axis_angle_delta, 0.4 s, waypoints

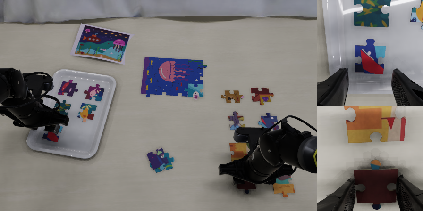R 190 -217 21, -3 2 -100, 1 -100 -2, 44. L 310 294 56, 4 -3 -100, -17 -98 2, 52. Camera 4 -1 754, 47 0 -88, 1 -100 0

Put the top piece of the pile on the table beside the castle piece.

right position: -0.4 -0.2 -0.4; rotation: -0.08 0.90 0.43 1.1; gripper: 3.8
left position: 0.0 0.0 0.0; rotation: 0.69 0.68 -0.26 0.4; gripper: 5.2
